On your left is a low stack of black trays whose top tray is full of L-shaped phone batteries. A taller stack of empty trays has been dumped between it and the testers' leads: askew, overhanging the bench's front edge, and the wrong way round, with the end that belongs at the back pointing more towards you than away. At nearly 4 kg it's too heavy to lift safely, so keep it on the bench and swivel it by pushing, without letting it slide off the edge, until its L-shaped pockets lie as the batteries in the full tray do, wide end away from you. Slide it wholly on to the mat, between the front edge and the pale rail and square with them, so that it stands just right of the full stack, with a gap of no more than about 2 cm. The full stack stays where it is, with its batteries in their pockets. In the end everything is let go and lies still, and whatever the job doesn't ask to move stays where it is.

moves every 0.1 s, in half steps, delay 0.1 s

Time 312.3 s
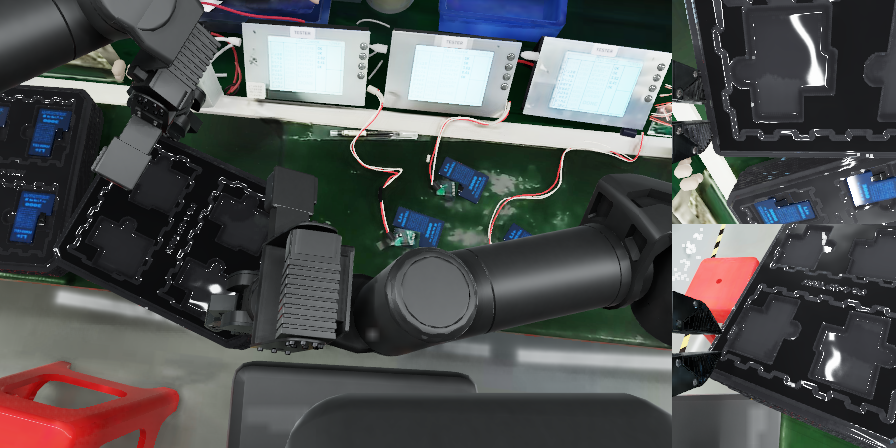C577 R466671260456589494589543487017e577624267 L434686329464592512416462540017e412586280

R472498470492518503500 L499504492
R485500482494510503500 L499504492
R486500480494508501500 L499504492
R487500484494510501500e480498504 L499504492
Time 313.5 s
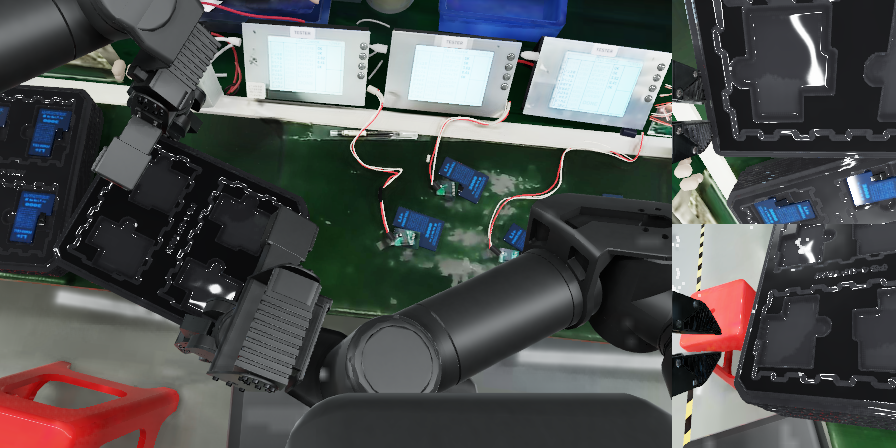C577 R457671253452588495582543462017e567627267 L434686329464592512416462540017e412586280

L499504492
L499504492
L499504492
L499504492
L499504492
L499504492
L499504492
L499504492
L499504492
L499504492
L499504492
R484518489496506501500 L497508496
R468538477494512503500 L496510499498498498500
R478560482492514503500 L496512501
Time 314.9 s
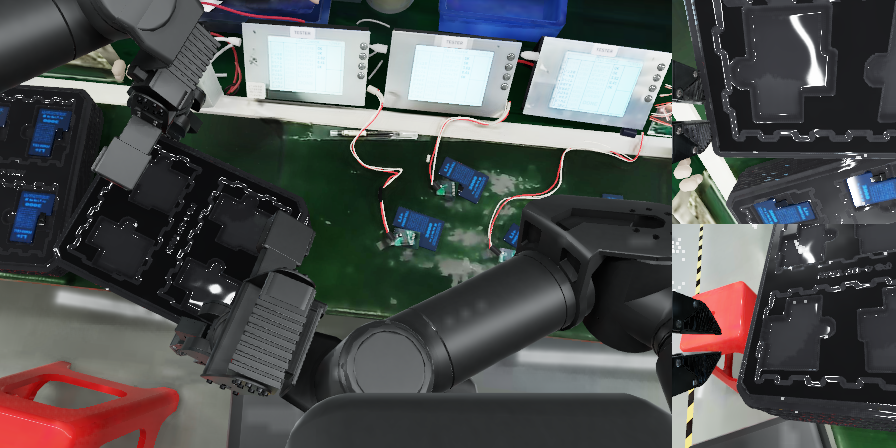C577 R455673252451587496581543459017e566628266 L434687329464593512416463540016e412586280

R497572492492512501500 L494510503
R505562503494510499500 L496506503
R508538511496504499500e514524475 L498502502
R509522517e517516483 L498502500
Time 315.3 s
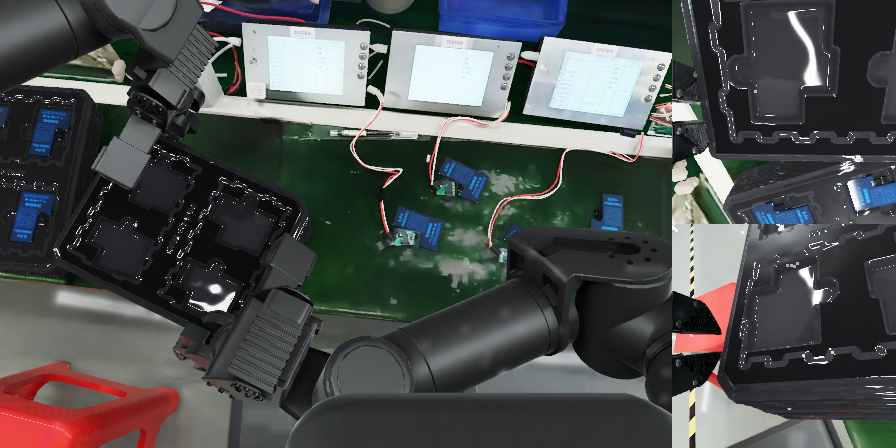C577 R453684250450586496577542452017e566633261 L434688329465593511416463540016e412587280

R511514527500504500500 L495502495
R509508525502504500500 L492504489500498502500
R507504525502506500500 L490504488
R508506533504508497500 L487506484496500503500
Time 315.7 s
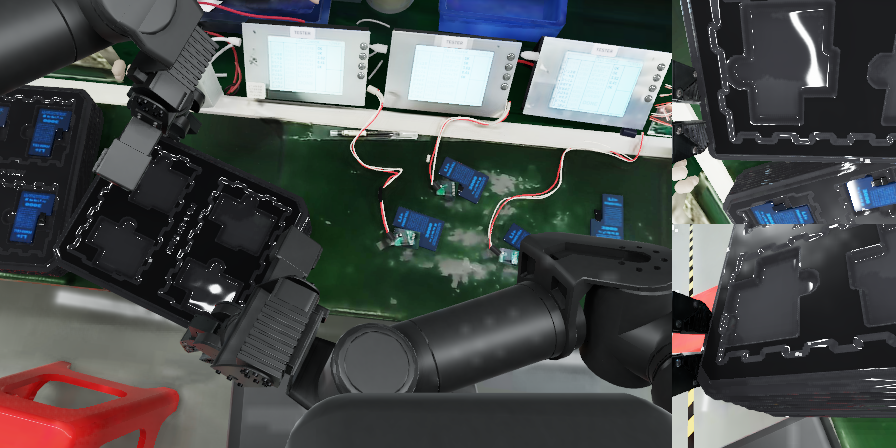C577 R455686253450586495577542452017e568635259 L434688329464593512416463539016e412587280

R511506537506506497500 L485508482494498501500
R514506542509504496500 L480508481492496501500
R518506544511502496500e513498502 L478508480494494501500
R520506543511500496500e514498501 L478508478494492501500
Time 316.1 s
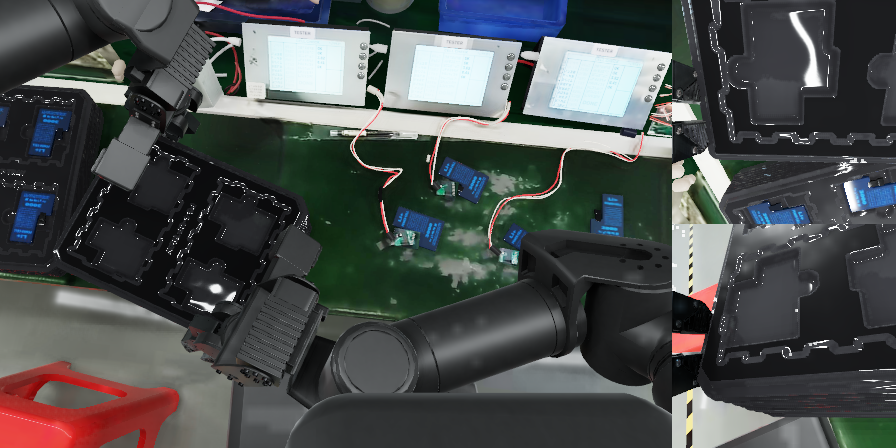C577 R455686253451587496578542454017e568634259 L433688329465593510415463537017e411587279

R520506543511500496500 L478508478494492499500
R523506547513500496500 L476508480494492499500
R525504546515498495500 L476506478494490499500
R527504548515498495500 L476506478494490499500
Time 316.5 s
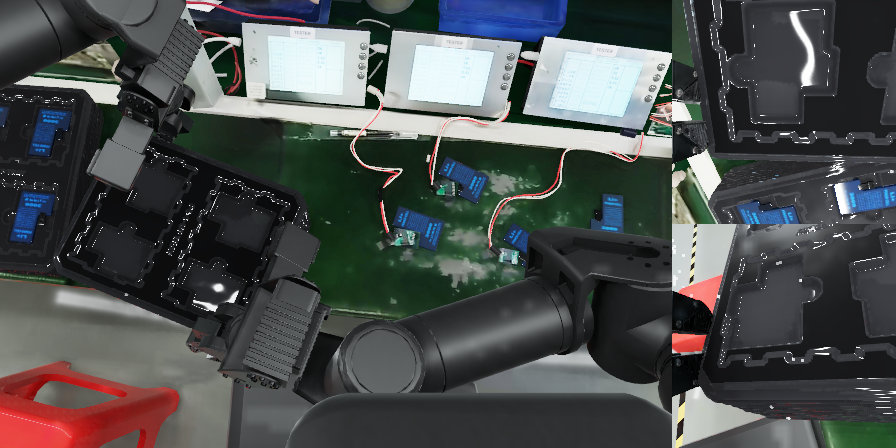C577 R457686253452588496581543461016e570633260 L431688328466594507412465533016e410587278

R528504552515500495500 L474506478496490499500
R528504554515500495500 L474506480496490499500
R526502554517500495500 L476506480496490499500
R500500500500500500500 L500500500500500500500
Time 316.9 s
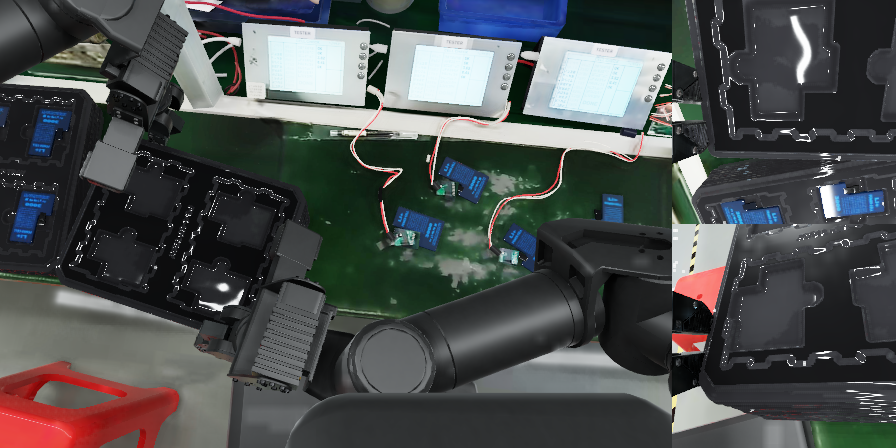C577 R460686254453588498584544468016e571632262 L429688326468595504409468527016e408587277

R500500500500500500500 L500500500500500500500
R489502498
R492502501
R496500501e496500501
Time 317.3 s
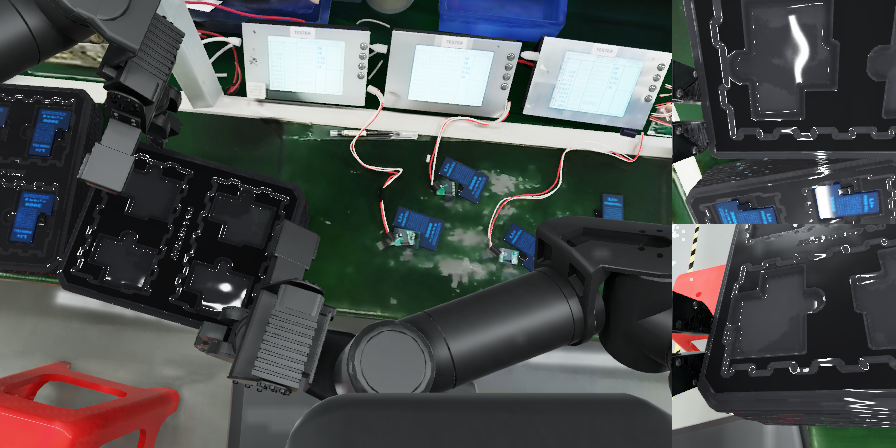C577 R459686254453588499584544469016e571631262 L428688325468595503409468527016e408587277

hold
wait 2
R511506502511500496500
R520510500521502492500 L500500500502498500500
R525512493523500492500
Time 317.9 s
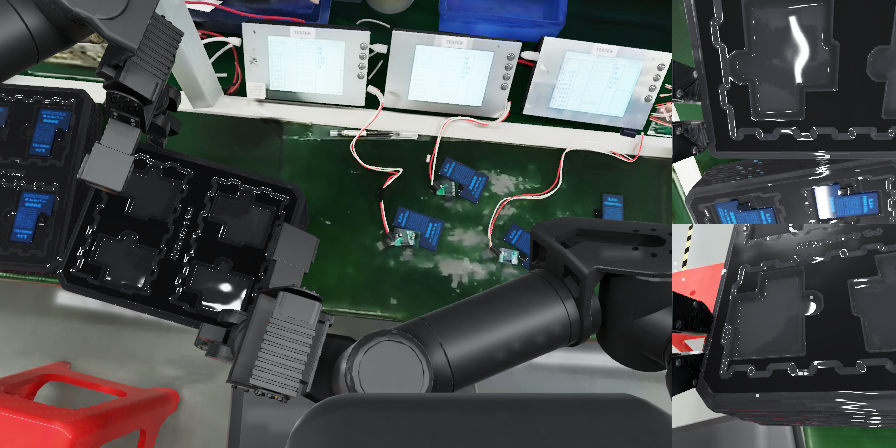C577 R460686254455589504585544471016e570631263 L428688325468595503409468527016e407587276

R523512494523500492500 L500500500502498502500
R514506501515500495500 L497500496
R506500511e505506493 L496502491
R500494522502502502500e509508492 L496504487498500500500
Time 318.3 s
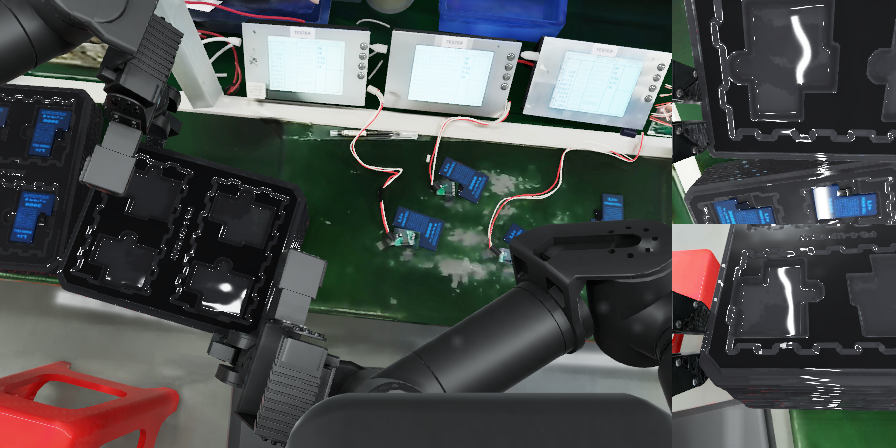C577 R464688254459590515587544477016e568631263 L428688325468595504409468525016e407587276

R499494529502506502500 L495506485
R502494532506506501500 L491506483494498501500
R503492538508504501500 L488506480494496501500
R505492540510502500500 L486506480496494501500
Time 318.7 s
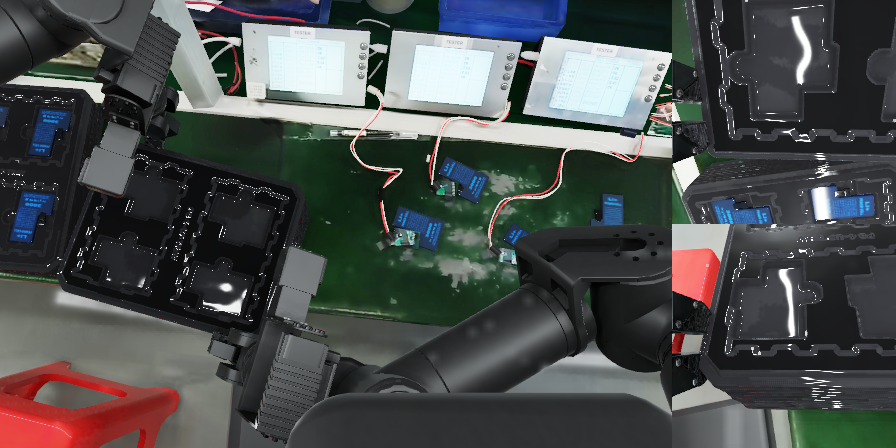C577 R464688254459590515587544477016e569631262 L428688325468595503408468524016e406587275

R509492541511500502500 L486506480496492499500
R511492541511500502500 L486506478495492497500
R511494539510500500500 L488506478495492497500
R511494539512500500500 L490506479495492497500
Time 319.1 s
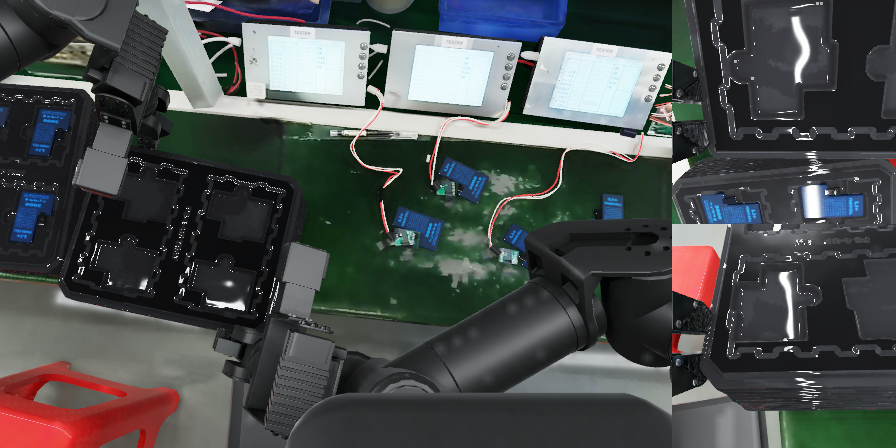C577 R466688256459590516588544482016e571630264 L425688324469595501407469519016e404587274

R512494543512498500500 L488506480496492499500
R512492543512498500500 L488506480496490499500
R512492543510500500500e519494503 L490506479495490497500
R509492541510500500500e520496500 L490506479495492497500
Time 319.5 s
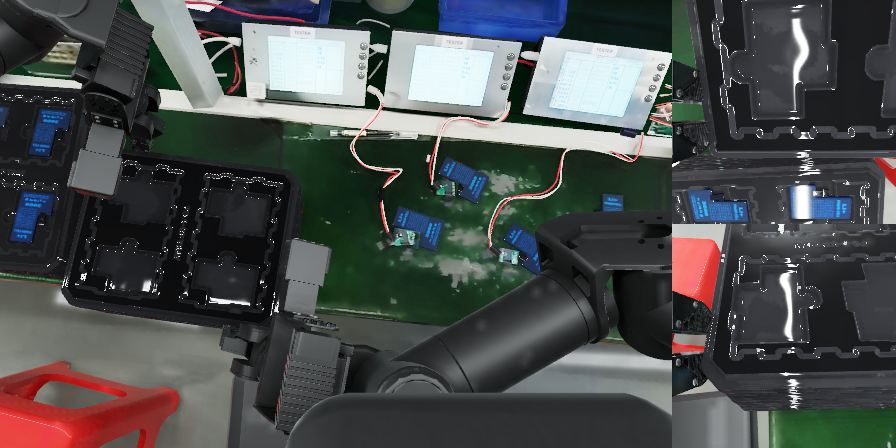C577 R468688258459589518589543488016e573628265 L424688322471596499405471513016e403587272

R509492541510500500500 L490506479495492497500
R509492541508498501500 L490506479495490497500
R512492543506498499500 L490506477495490495500
R512492545506498499500 L490506477493492495500
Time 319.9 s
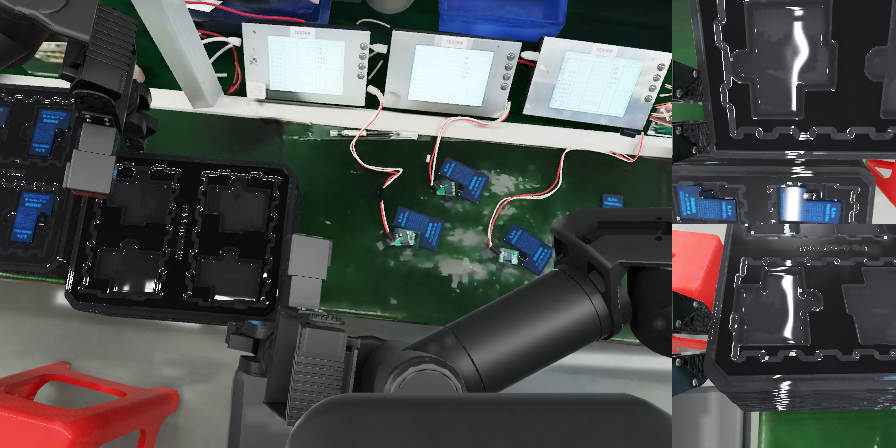C577 R469687259459589517590543493016e576627265 L422688321473596497404474507016e401587271

R510490543506496499500 L490506477493492495500
R510490545506498499500 L492506477493492495500
R508490545506498499500 L492506479495490495500
R508490545506498499500 L492506479495490495500
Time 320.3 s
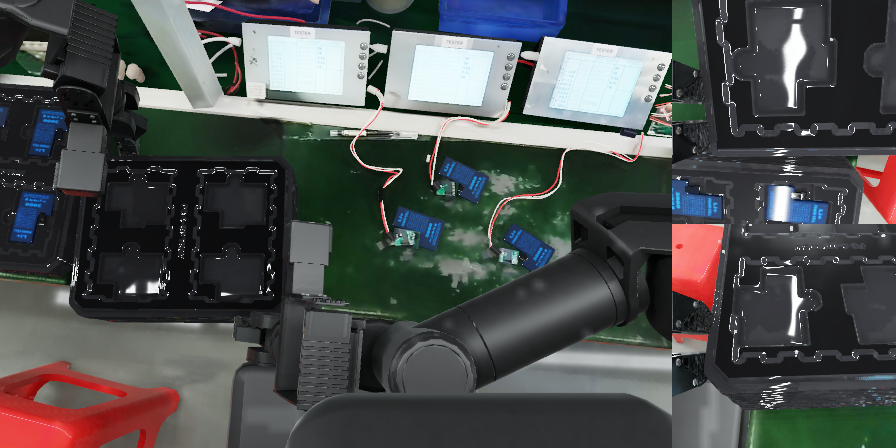C577 R471687261460590515591541499016e579623268 L420687320477597493403477502016e400587269

R508490547508498499500 L492506477493492495500
R508490547508498499500 L492506479495492495500
R508492545506498499500 L492506477495492495500
R506492546506498499500 L494504477495492495500
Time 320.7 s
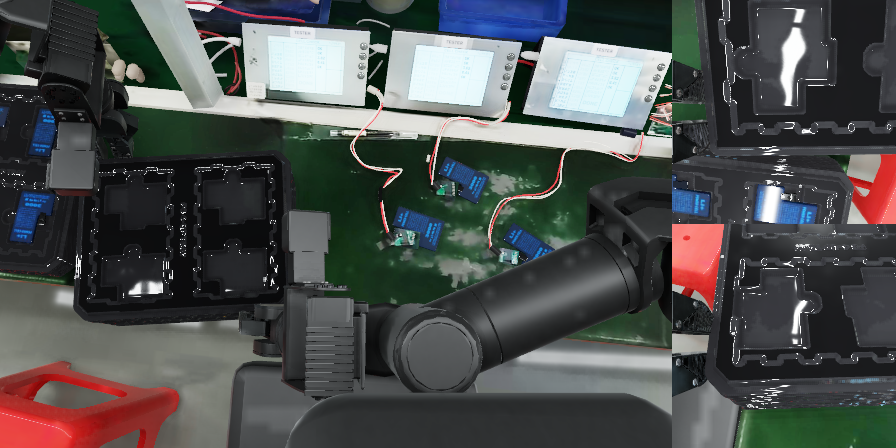C577 R473687263461591513592539505016e581620269 L418687318481598491402480495016e398586268

R506492548508498497500 L496504476493492495500
R506492548509498496500e509492503 L494506477493492495500
R506490548510498498500e511492502 L494506477495492495500
R507490552510500498500 L493506475495492497500
